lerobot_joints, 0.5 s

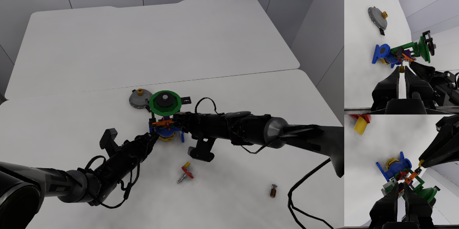R joints 30 110 -63 -77 -9 -59, 407 -21 118, 56 52 -65, -3 80 60, 10. L joints -30 110 -36 15 -52 -74, 375 60 108, 72 -61 -33, 1 -46 89, 10. Camera 14 44 688, 60 -6 -80, -10 -99 0
{"right_j1.pos": 30.3, "right_j2.pos": 110.0, "right_j3.pos": -62.7, "right_j4.pos": -76.9, "right_j5.pos": -8.7, "right_j6.pos": -59.4, "right_grip.pos": 10, "left_j1.pos": -29.6, "left_j2.pos": 109.5, "left_j3.pos": -35.9, "left_j4.pos": 15.1, "left_j5.pos": -51.9, "left_j6.pos": -74.1, "left_grip.pos": 10}

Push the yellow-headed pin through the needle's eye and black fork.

{"right_j1.pos": 30.3, "right_j2.pos": 110.0, "right_j3.pos": -62.7, "right_j4.pos": -76.9, "right_j5.pos": -8.7, "right_j6.pos": -59.4, "right_grip.pos": 0, "left_j1.pos": -29.1, "left_j2.pos": 109.8, "left_j3.pos": -36.9, "left_j4.pos": 15.9, "left_j5.pos": -51.0, "left_j6.pos": -74.2, "left_grip.pos": 0}
